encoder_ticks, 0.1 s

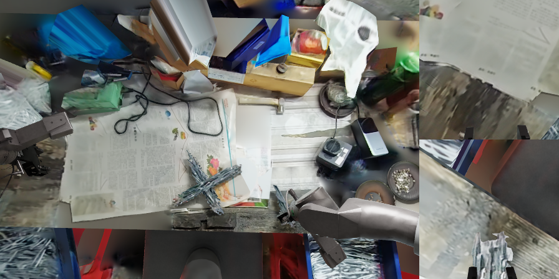R joints 74 59 -128 -116 -74 -40 39, 210 -241 35, -1 0 -100, -55 83 0, 28. L joints -110 83 134 -109 -23 48 -52, 319 409 162, 0 0 -100, -87 -49 0, 44. Camera 219 -18 932, 21 1 -98, 3 -100 0
2895,2725,592,723,1206,1594,2488,28,795,2989,3573,808,1781,2598,1451,44

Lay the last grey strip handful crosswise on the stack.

2913,2740,596,702,1216,1582,2499,0,795,2989,3573,808,1781,2598,1451,46
